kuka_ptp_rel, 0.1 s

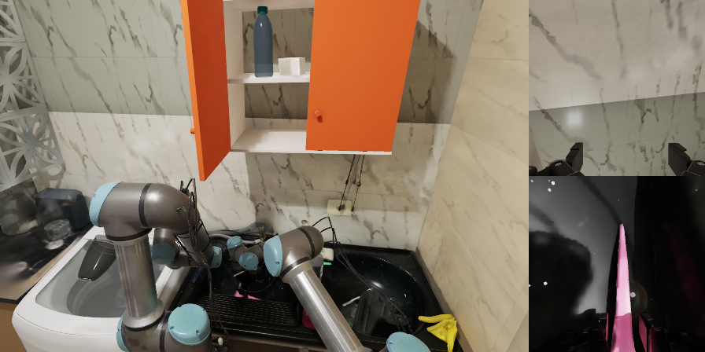R joints 130 -25 64 -120 -96 -40, 498 251 -147, -7 -18 -98, -99 16 4, 36. L joints 95 -84 143 -268 -81 2, 406 527 507, 84 24 48, -25 97 -5, 88. Camera -545 1 996, 90 14 -41, 15 -99 0

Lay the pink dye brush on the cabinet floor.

R: PTP_REL {A1 -0.02, A2 0.10, A3 -0.06, A4 -0.04, A5 0.00, A6 -0.02}
